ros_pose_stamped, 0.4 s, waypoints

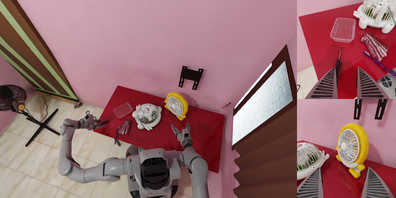R 349 -264 175, 92 0 -40, 1 -100 3, 119. L 479 426 93, 34 -51 -79, -82 -58 2, 53. Camera -181 22 1410, 55 -4 -83, -11 -99 -3
right_pose: {position: {x: 0.3493, y: -0.2635, z: 0.1755}, orientation: {x: 0.836, y: 0.014, z: 0.549, w: 0.008}}
right_gripper: {position: 0.1188}
left_pose: {position: {x: 0.4791, y: 0.4264, z: 0.0928}, orientation: {x: 0.841, y: -0.432, z: 0.285, w: 0.158}}
left_gripper: {position: 0.0530}

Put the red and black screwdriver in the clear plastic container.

left_pose: {position: {x: 0.5055, y: 0.4480, z: 0.0917}, orientation: {x: 0.821, y: -0.488, z: 0.255, w: 0.153}}
left_gripper: {position: 0.0449}
